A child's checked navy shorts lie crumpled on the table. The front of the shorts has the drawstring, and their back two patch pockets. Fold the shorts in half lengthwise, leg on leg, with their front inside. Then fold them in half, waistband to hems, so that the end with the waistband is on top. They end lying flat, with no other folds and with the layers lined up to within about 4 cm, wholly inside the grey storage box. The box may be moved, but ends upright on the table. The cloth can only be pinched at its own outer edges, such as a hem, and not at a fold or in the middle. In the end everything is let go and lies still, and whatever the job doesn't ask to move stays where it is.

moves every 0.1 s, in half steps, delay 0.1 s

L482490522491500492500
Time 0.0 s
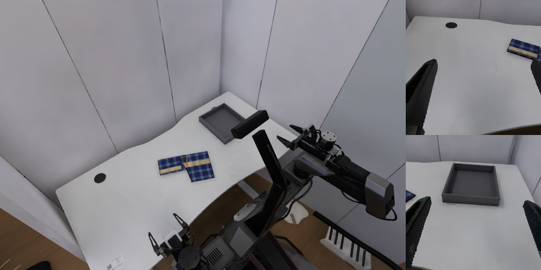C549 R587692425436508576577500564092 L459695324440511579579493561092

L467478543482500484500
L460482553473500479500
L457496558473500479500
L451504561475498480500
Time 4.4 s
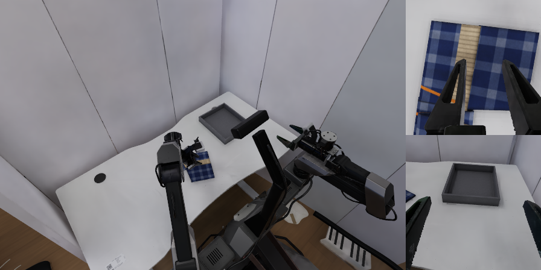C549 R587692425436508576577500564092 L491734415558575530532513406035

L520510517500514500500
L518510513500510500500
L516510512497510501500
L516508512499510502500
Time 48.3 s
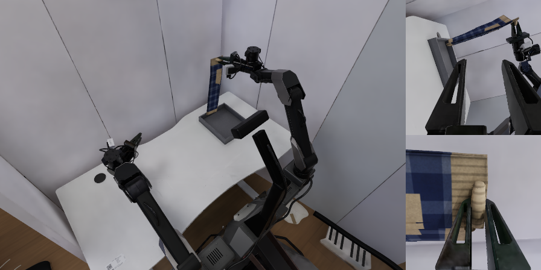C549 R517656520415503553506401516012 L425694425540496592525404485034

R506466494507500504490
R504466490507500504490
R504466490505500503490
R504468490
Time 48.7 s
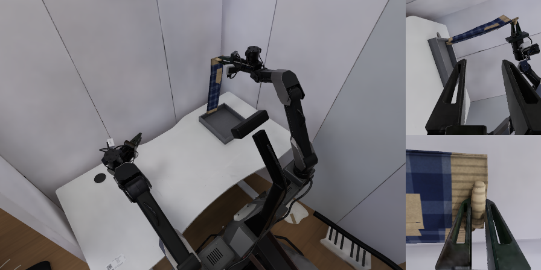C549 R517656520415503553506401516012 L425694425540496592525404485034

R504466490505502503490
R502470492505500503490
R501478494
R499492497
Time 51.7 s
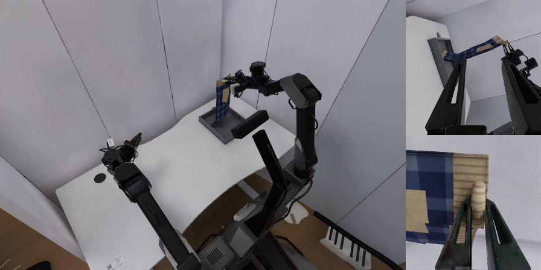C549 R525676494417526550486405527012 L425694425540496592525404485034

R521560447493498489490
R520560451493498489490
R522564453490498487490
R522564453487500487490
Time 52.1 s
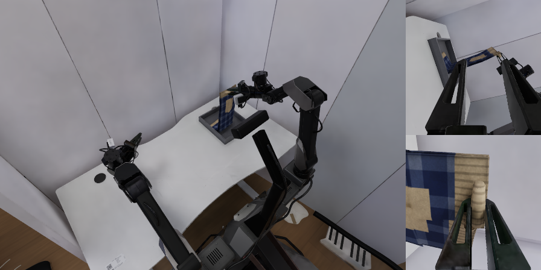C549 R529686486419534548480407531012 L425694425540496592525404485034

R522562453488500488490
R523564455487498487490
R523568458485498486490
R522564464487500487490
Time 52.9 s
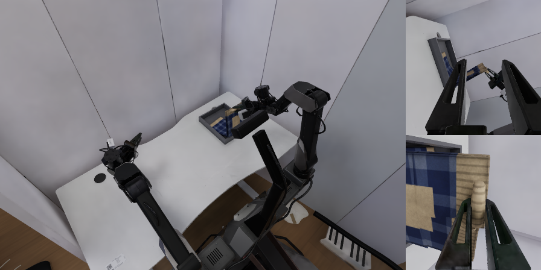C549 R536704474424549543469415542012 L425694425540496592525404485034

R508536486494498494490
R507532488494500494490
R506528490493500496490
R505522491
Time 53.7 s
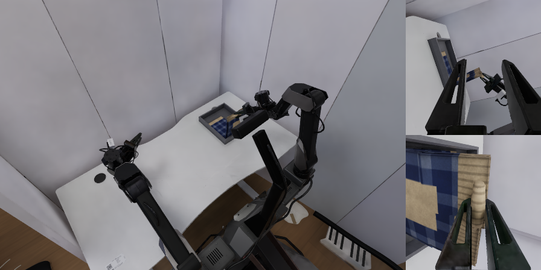C549 R538711471425552541467417545012 L425694425540496592525404485034

R505512496
R501510498
R501508498
R503508499
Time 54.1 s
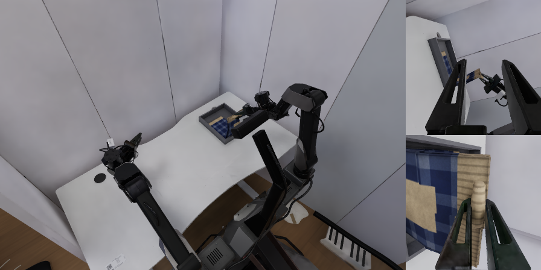C549 R538711471425553541467417545012 L425694425540496592525404485034

R501508498
R501508498
R501506498
hold
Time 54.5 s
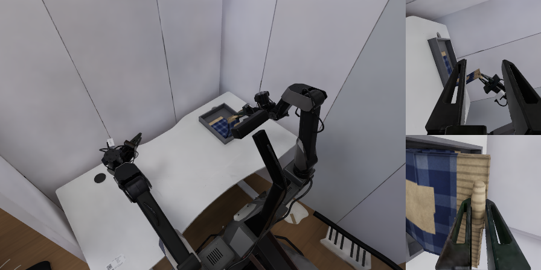C549 R538712471426553541466418546012 L425694425540496592525404485034

hold
hold
hold
R482502522
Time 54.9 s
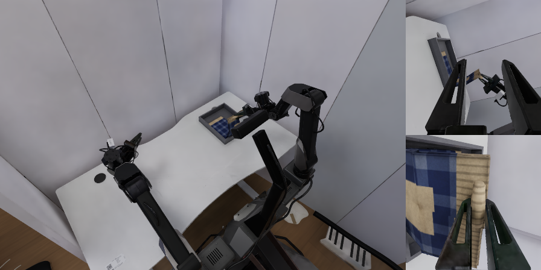C549 R538712471426553541466418546012 L425694425540496592525404485034

R464504544500498500490
R450504559
R449504560500498500490
R448508557498498499490
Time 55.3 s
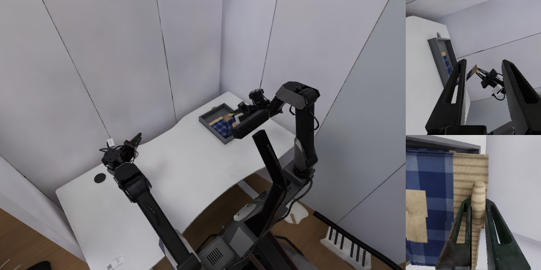C549 R530714481426555539465419547012 L425694425540496592525404485034

R447510559497498498490
R448520557495498497490
R449526556493498496490
R454536549489498491490
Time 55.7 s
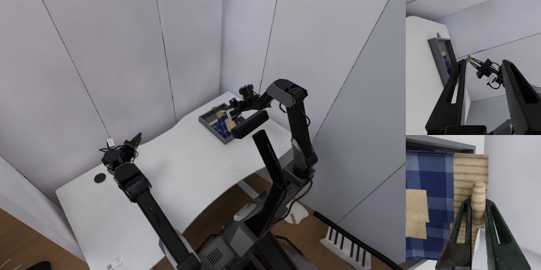C549 R522719490428559536462422550012 L425694425540496592525404485034

R457542547486498489490
R460546541484498488490
R465550537484498488490
R476532523491498492490
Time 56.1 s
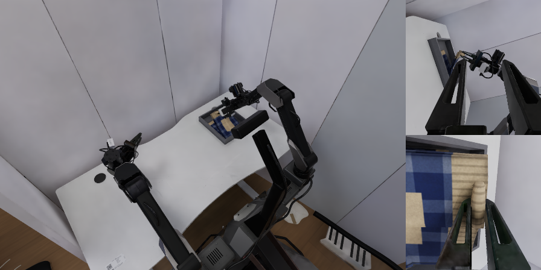C549 R515729497433569527454433558012 L425694425540496592525404485034

R482528517491500492490
R484530514489500491490
R482528517490500494490
R489522510491500495490
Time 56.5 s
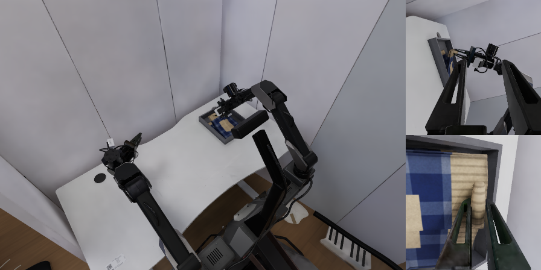C549 R513736500439576521449442564012 L425694425540496592525404485034

R489516510495500497490
R489512510495500497490
R489512510495500497490
R491514506495500497490
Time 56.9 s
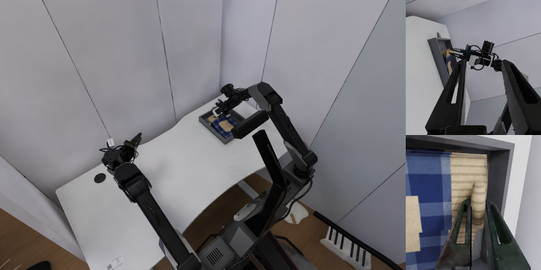C549 R512739501441579518448446566012 L425694425540496592525404485034

R491512506497498498490
R491508506497498498490
R493508507497500498490
R493506507497500498490
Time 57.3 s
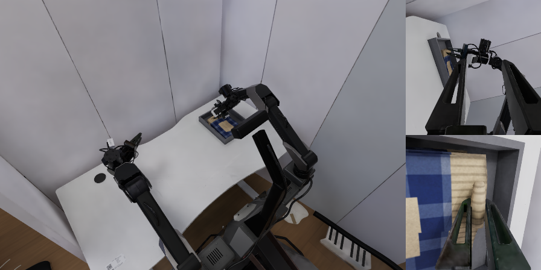C549 R511742502443581515446449567012 L425694425540496592525404485034

R494502506
R495496504
R496494502
R496494502
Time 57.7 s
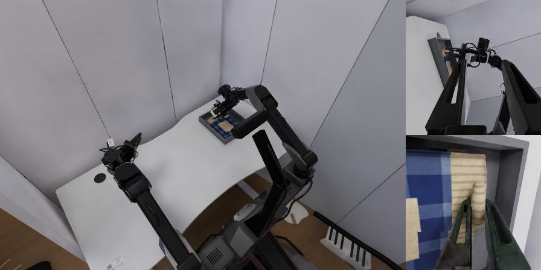C549 R511743502444582514446451568012 L425694425540496592525404485034

R496494502
R497496501
hold
hold
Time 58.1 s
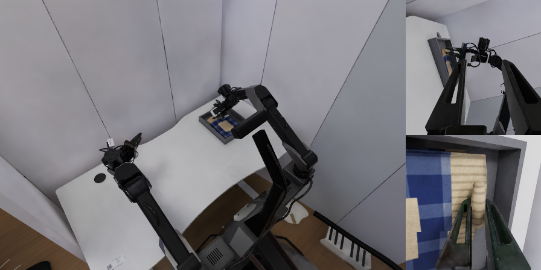C549 R510743502443581514446450568012 L425694425540496592525404485034

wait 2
R500500500500500500524
R500500500500500500524
R500500500500500500518
hold
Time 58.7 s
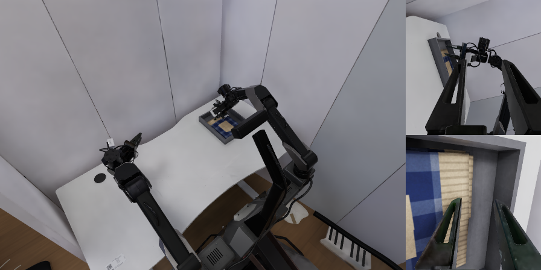C549 R510743502443581514446450568034 L425694425540496592525404485034

hold
hold
hold
R520458494
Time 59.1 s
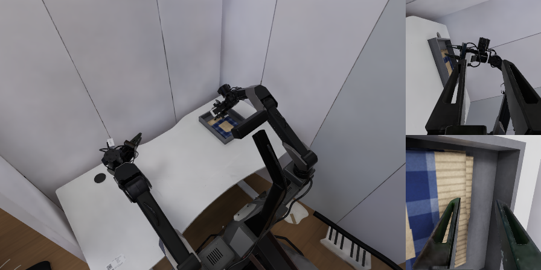C549 R511742502444581514445451568034 L425694425540496592525404485034

R539416486
R544380482
R542374486
R537382478
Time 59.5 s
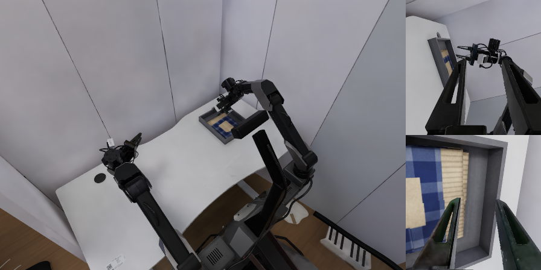C549 R518722497444581514445451568034 L425694425540496592525404485034

R531384477
R518426490
R506464501
R505498503
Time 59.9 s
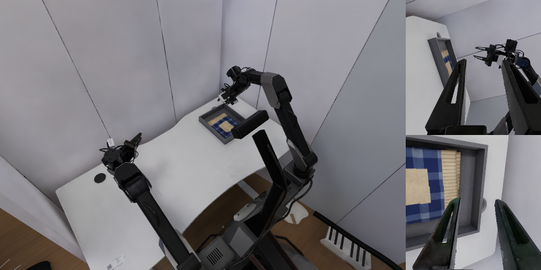C549 R520709495443581515446449567034 L425694425540496592525404485034

R505506503
R505504503
R505504503
R503502502
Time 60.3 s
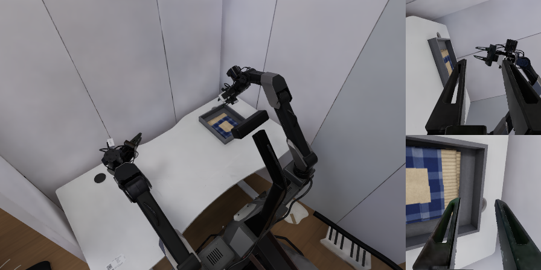C549 R520710495443581514446450567034 L425694425540496592525404485034

hold
hold
hold
hold
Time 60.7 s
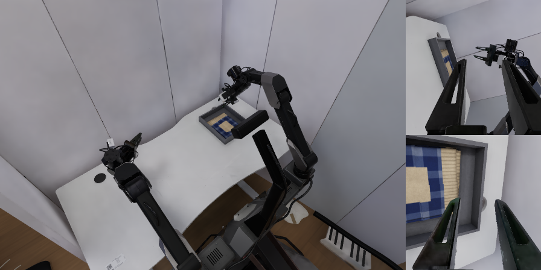C549 R521710495443581514446450568034 L425694425540496592525404485034

hold
hold
hold
hold
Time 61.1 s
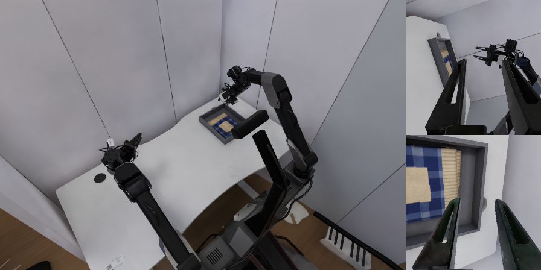C549 R521710495443581514446450568034 L425694425540496592525404485034

hold
hold
hold
hold
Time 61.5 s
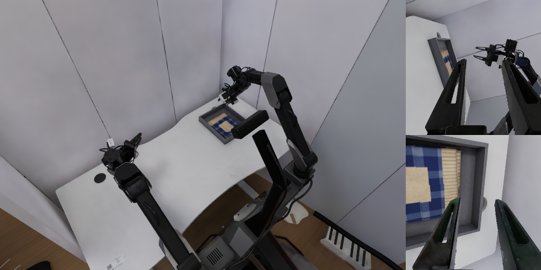C549 R521710495443581514446450568034 L425694425540496592525404485034

done
